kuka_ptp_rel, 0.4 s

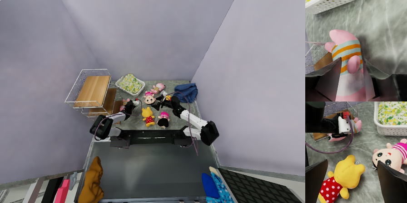R joints 34 64 37 20 -29 2, 253 -28 252, 43 89 -11, 89 -44 -10, 86. L joints -26 77 22 20 -24 34, 325 245 82, 86 3 -51, -35 -68 -65, 39. Camera -174 10 971, 52 -2 -86, -2 -100 1

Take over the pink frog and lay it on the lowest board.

R: PTP_REL {A1 0.13, A2 0.61, A3 -0.32, A4 1.58, A5 -1.69, A6 -1.62}
L: PTP_REL {A1 -0.05, A2 0.08, A3 -0.02, A4 -0.05, A5 -0.01, A6 -0.04}
L: GRIP(0.0)
